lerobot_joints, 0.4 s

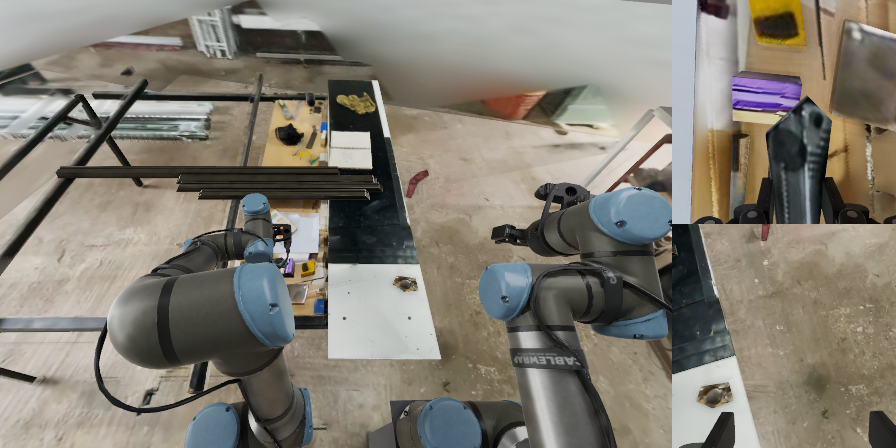R joints -92 -54 -111 -78 82 15, 332 -432 479, 46 -16 -87, -32 -95 1, 88. L joints -79 -103 -117 -49 92 94, 510 214 117, -1 0 -100, -99 -11 1, 34. Camera -41 10 1027, 62 -3 -78, -2 -100 2
{"right_j1.pos": -91.7, "right_j2.pos": -53.8, "right_j3.pos": -111.3, "right_j4.pos": -78.0, "right_j5.pos": 82.4, "right_j6.pos": 14.5, "right_grip.pos": 100, "left_j1.pos": -79.5, "left_j2.pos": -103.2, "left_j3.pos": -117.4, "left_j4.pos": -48.7, "left_j5.pos": 91.5, "left_j6.pos": 94.0, "left_grip.pos": 39}

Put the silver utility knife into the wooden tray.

{"right_j1.pos": -91.7, "right_j2.pos": -53.8, "right_j3.pos": -111.3, "right_j4.pos": -78.0, "right_j5.pos": 82.4, "right_j6.pos": 14.5, "right_grip.pos": 100, "left_j1.pos": -72.4, "left_j2.pos": -108.7, "left_j3.pos": -125.7, "left_j4.pos": -34.3, "left_j5.pos": 90.7, "left_j6.pos": 107.6, "left_grip.pos": 0}
